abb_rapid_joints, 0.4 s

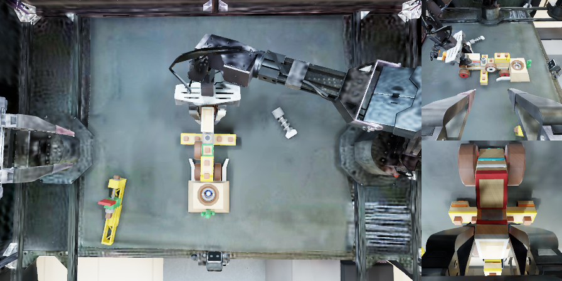R joints -22 36 -24 27 87 67, 83 21 100, -47 2 -88, -2 -100 -1, 31. L joints 0 -62 40 0 58 -1, 0 257 314, -1 -80 -60, -100 2 0, 43. Camera -1 1 700, 4 2 -100, 1 -100 -2
T_ROB_R: MoveAbsJ [-21.6,35.8,-24.1,26.6,87.3,66.9], vmax, fine, tool0;
T_ROB_R: g_MoveTo 30.8;
T_ROB_L: MoveAbsJ [-0.4,-62.4,40.4,0.3,58.2,-0.6], vmax, fine, tool0;
T_ROB_L: g_MoveTo 43.1;

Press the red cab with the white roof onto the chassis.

T_ROB_R: MoveAbsJ [-21.7,36.2,-22.8,26.4,86.0,66.2], vmax, fine, tool0;
T_ROB_R: g_MoveTo 0.0;
T_ROB_L: MoveAbsJ [-1.4,-60.8,40.8,1.2,57.8,-1.3], vmax, fine, tool0;
T_ROB_L: g_MoveTo 43.3;
